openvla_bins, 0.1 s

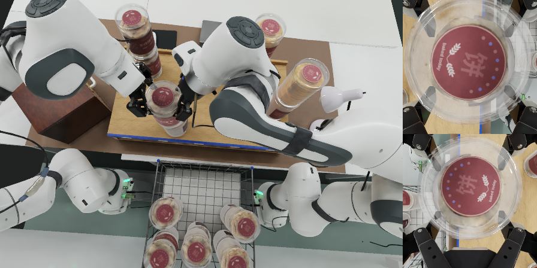R -79 -99 625, -46 22 86, 7 -96 28, 87. L -154 -105 621, 26 29 92, -6 96 -29, 86. Camera 970, 4 -27 -96

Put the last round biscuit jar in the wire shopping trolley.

128 130 118 128 128 128 224 131 130 118 129 128 128 222
